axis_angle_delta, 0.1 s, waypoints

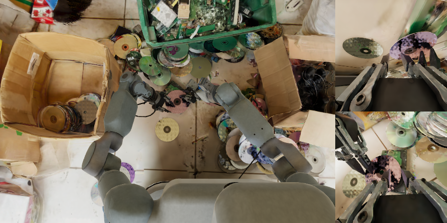R 461 66 53, 21 58 -79, 85 -51 -15, 31. L 386 119 50, -20 -57 -79, 85 -50 14, 31. Camera 136 131 1347, 18 1 -98, 0 -100 -1

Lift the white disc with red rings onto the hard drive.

right position: -0.8 0.5 -0.7; rotation: 0.45 0.65 0.62 1.0; gripper: 3.0
left position: 0.7 -0.6 -0.1; rotation: -0.94 -0.32 0.08 1.3; gripper: 3.0
